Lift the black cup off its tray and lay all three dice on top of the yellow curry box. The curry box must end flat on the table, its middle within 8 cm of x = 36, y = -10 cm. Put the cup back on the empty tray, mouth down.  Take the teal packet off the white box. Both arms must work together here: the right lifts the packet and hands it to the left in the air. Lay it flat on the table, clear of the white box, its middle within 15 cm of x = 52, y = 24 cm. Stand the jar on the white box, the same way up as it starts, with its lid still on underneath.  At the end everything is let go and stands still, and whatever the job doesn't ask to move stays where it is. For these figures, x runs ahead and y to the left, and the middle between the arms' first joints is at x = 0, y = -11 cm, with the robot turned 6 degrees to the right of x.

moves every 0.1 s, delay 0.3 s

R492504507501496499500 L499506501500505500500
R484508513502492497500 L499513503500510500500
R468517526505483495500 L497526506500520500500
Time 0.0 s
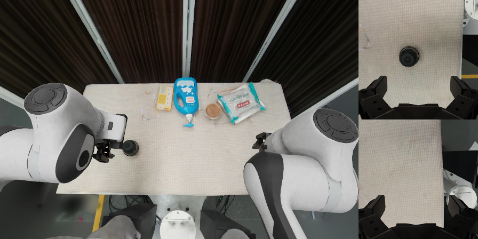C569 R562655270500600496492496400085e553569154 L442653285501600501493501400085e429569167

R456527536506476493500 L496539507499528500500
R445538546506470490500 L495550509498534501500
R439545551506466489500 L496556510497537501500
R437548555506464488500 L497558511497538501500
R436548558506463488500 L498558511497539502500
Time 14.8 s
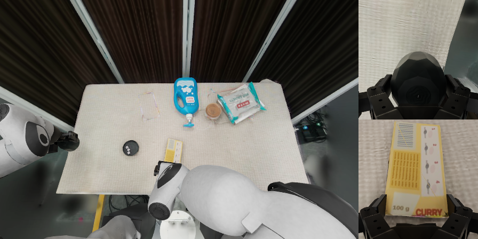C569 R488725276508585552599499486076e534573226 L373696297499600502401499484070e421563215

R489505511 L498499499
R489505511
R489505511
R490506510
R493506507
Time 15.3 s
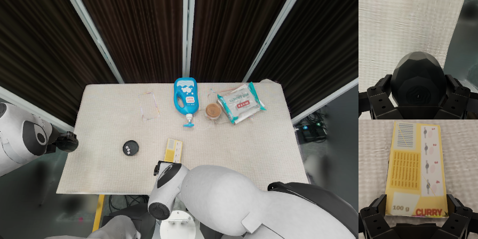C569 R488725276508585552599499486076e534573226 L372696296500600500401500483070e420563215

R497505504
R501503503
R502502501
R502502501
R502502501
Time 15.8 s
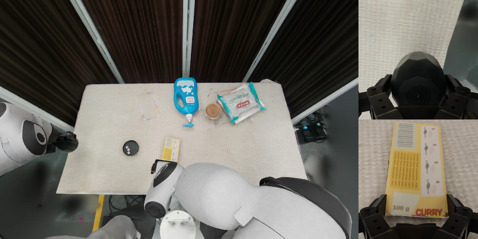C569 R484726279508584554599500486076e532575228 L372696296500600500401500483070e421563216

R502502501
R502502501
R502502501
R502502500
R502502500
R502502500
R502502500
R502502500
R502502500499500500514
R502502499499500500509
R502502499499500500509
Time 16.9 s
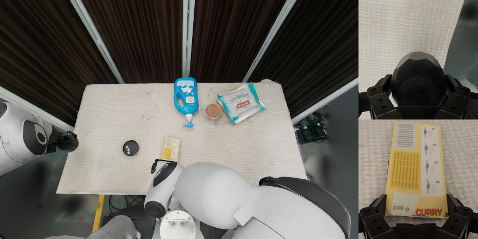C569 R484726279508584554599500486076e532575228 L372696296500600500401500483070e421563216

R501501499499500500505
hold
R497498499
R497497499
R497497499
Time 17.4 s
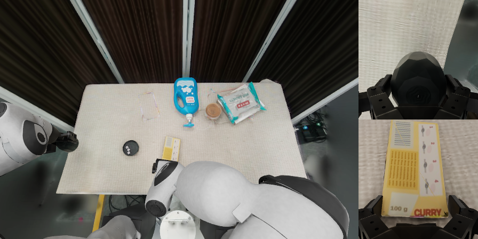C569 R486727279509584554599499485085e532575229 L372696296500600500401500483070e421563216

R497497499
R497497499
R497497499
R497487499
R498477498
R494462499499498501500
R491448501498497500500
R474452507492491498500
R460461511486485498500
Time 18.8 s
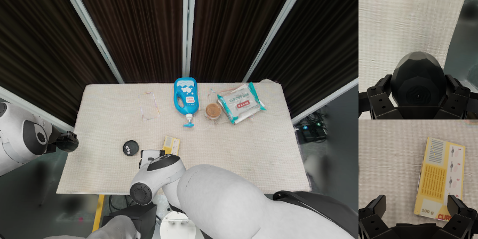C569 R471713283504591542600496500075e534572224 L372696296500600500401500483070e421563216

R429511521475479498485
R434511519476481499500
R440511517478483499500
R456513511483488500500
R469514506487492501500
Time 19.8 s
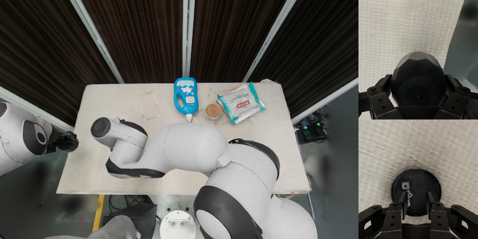C569 R435719297501600503592498538026e527596250 L372696296500600500401500483070e421563216

R495493497498497500500
R497494497498498500500
R498494497498498500500
R498495497498498500500
R498495496498498500500
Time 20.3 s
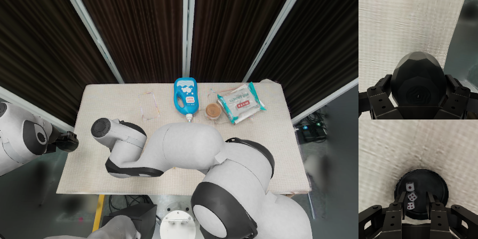C569 R434721296500600502592499539026e526598251 L372696296500600500401500483070e421563216

R498495496498498500500
R498495496498498500500
R498495496498498500500
R498495496498498500500
R498495497498498500500
R499495498
R500495499
R501496499
R501497499
R501497499
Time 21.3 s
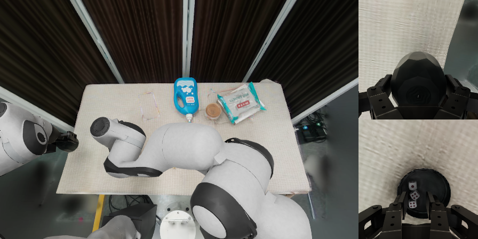C569 R433720295500600500592500540026e526598251 L372696296500600500401500483070e421563216

R501497499
R501497499
R501497499
R501497499
R501497499
R501497499
R502497500
R502498500
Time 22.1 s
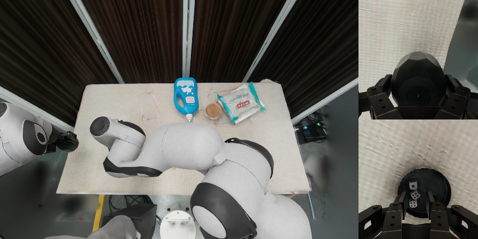C569 R433720295500600500591500540026e526598251 L372696296500600500401500483070e421563216

R502498500
R502499500
R502499500
R502499500
R501500500
R500501501
R499502501
R499503501
R499504501
R498505501
R498506502
R498507502
R498508502
R497509501
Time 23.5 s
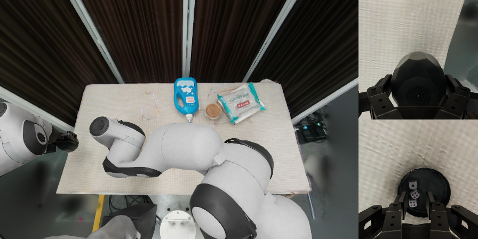C569 R433720295500600500591500541026e525598250 L372696296500600500401500483070e421563216

R497509501
R497510501
R497510502
R497511502
R497511501
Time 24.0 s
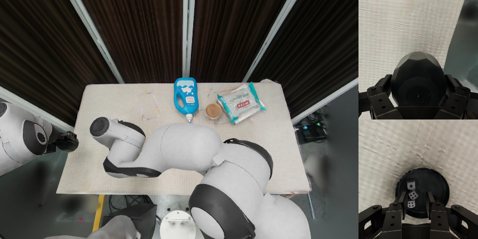C569 R434720295501600500591499541026e525598250 L372696296500600500401500483070e421563216

R496510501
R495510500
R495509500
R495509500
R495509500
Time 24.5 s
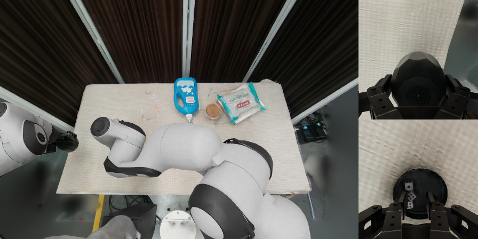C569 R434721296502600500591498540026e525598250 L372696296500600500401500483070e421563216

R495509500
R495509500
R495509501
R495507502
R496505503
R497504503
R497504502
R498504502
R499504501
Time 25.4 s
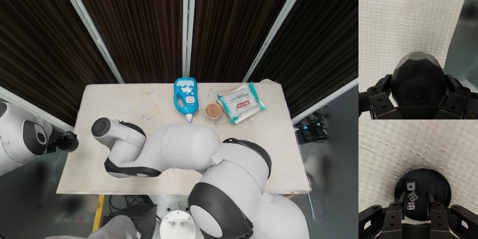C569 R434722295501600500591499540026e525599251 L372696296500600500401500483070e421563216

R500504501
R500504501
R500504500
R500504500
R501504500
R501503500
R501503500
R501503500
R501503500
R501503500
R501496500
R501488500
R500482500
R500475500
R501482499
R503489498
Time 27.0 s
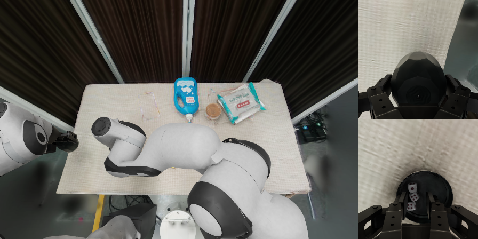C569 R433722296500600500592500540026e525599251 L372696296500600500401500483070e421563216

R505492498
R506492498
R506492498
R506492498
R506492498
R506492498
R505492498
R504492499
R503492499
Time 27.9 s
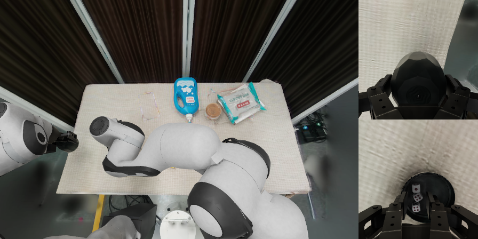C569 R432721296499600500591501541026e525599251 L372696296500600500401500483070e421563216

R503493499
R503495498
R502496498
R502497497
R502497497
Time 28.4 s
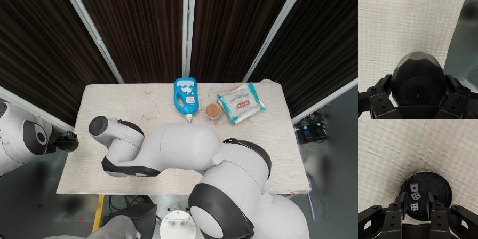C569 R432720296500600500591500541026e525598251 L372696296500600500401500483070e421563216

R502497497
R502497497
R502497497
R503497498
R503498498
R503498498
R502499497
R502500497
R501500497
R501500498
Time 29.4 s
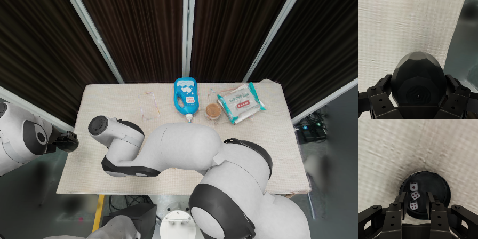C569 R432719296500600500591499541026e525598250 L372696296500600500401500483070e421563216

R501500498
R501500499
R500501499
R500502500
R499503501
R499505501
R499506501
R499507501
R499509501
R499510501
R499511501
R498512500
R498513500
R498513500
R498513500
R498513500
R497513500
R497512500
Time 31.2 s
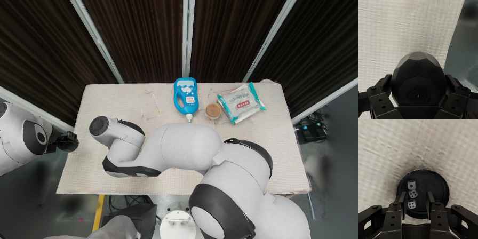C569 R433720296501600500591499541026e525598250 L372696296500600500401500483070e421563216

R496511501
R495510502
R495510502
R495510502
R495510502
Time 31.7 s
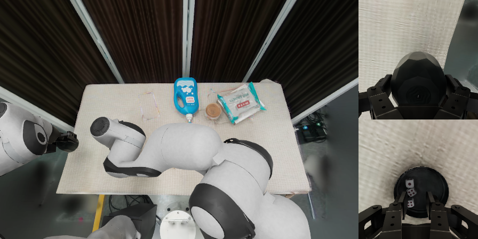C569 R434721295502600500591498541026e525598250 L372696296500600500401500483070e421563216

R494510502
R494510502
R495509502
R495508502
R495507502
R494506502
R494506502
R495506502
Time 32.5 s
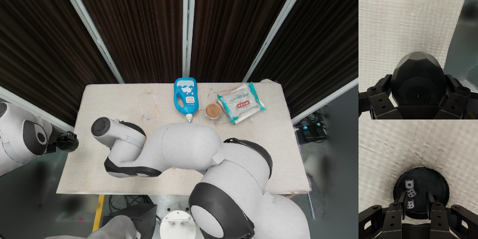C569 R434722295501600499591499541026e525598251 L372696296500600500401500483070e421563216

R496505502
R496505502
R496504502
R497504502
R497504502
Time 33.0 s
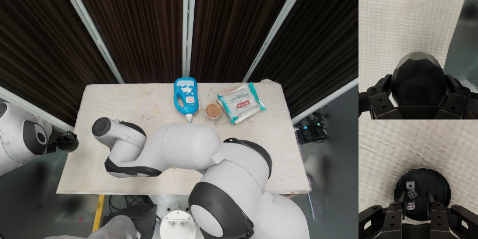C569 R434722295501600499591500541026e525599251 L372696296500600500401500483070e421563216

R497504502
R497504502
R497504502
R497504501
R498504501
R498504501
R499504501
R499503502
R499503502
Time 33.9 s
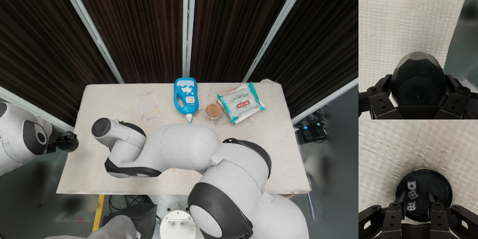C569 R433722295500600500591500541026e525599251 L372696296500600500401500483070e421563216

R499503502
R499503502
R499504501
R500504501
R500504501
R501503501
R501503501
R501503501
R502503501
R502503500
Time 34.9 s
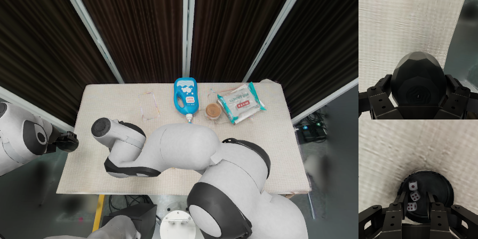C569 R433723295500600500591500541026e524599251 L372696296500600500401500483070e421563216

R502503500
R502503500
R502500500
R502498500
R502496500
R502493500
R501493500
R500493500
R499493500
R498493501
R498494501
R498494501
R499495501
R499496501
R499497501
R499498501
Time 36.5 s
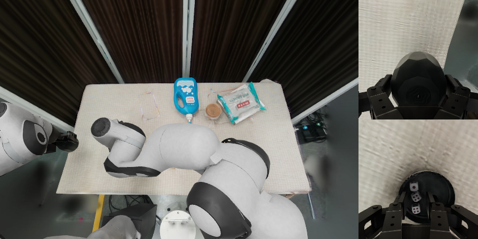C569 R432723296499600500591501541026e524599251 L372696296500600500401500483070e421563216

R499499501
R499500501
R500501501
R501502500
R501502500
R501502500
R501502500
R501502500
R501502500
R501502500
R501502500
R501502500
R501502500499500499473
R501502500499500499473
R502502500499500499476
R503503500499500499487
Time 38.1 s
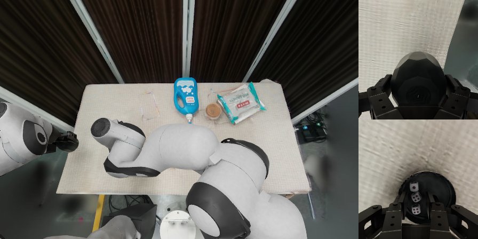C569 R432723295500600500591500541025e524600251 L373696296500600500401500483070e421563216

R503503500499500499486
R503503500499500499486
R503503500
R503503500
R503503500
R503503500
R503493500
R504483499
R510474499499502499490
R516464499499503499490
R530464500499507500490
R544468499499511500490
R551475496499512499490
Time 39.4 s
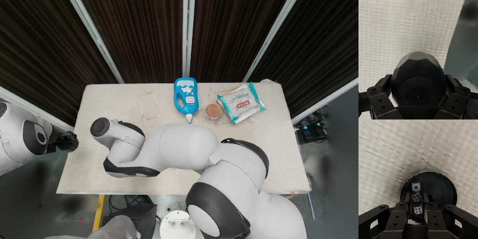C569 R432722296500600500591500541014e524599251 L373696296500600500401500483070e421563216

R556481494499513499490
R556484492500514500490
R554485491500515501490
R555485492500516500490
R557484493501516500490
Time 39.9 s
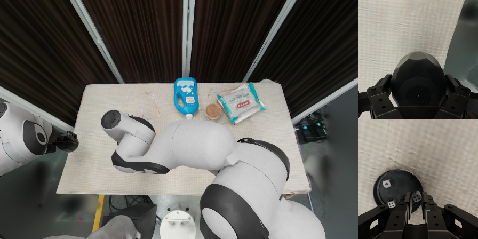C569 R444717300500600499595500530014e531593249 L373696296500600500401500483070e421563216

R556484494501515500490
R557484494501515500490
R557485493501516500490
R556486493501516500490
R553486493501515500490
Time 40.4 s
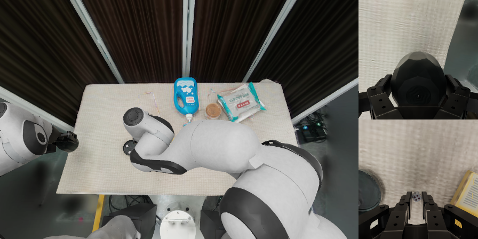C569 R462717302500600499599500514014e539586246 L373696296500600500401500483070e421563216

R548487493501514499490
R542487492501513499490
R535488492501511500490
R525492491502508500490
R518496490502506500490
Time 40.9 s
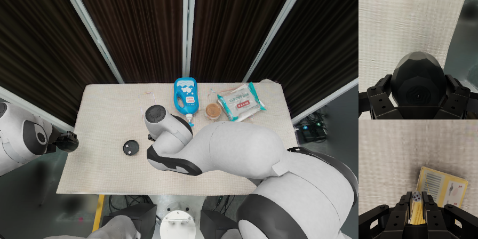C569 R479717303500600498600500499014e545581242 L373696296500600500401500483070e421563216

R514499490501505500490
R511500490501504500490
R510500492501504499490
R508501493501503499490
R506503494502503500490
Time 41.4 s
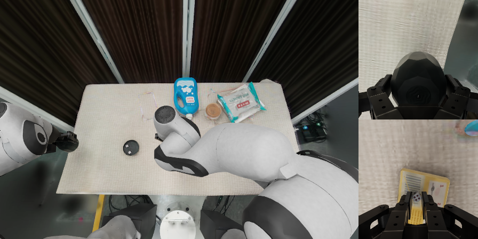C569 R485718303500600499600500493014e547579241 L372696296500600500401500483070e421563216

R504503494
R503502494
R503500494
R503499495
R503499495
